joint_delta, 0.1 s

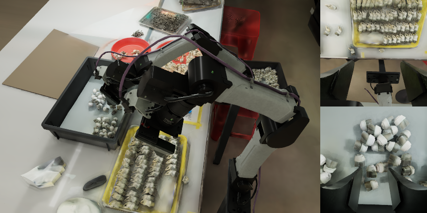R joints 27 138 113 -19 21 18, 566 -16 68, 76 -2 -65, -1 -100 2, 46. L joints 11 85 110 -88 5 9, 271 295 321, 47 1 -88, 1 -100 -1, 87. Camera 191 660 908, 14 -62 -77, -98 -21 -1

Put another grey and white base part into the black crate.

R493301327540414410499
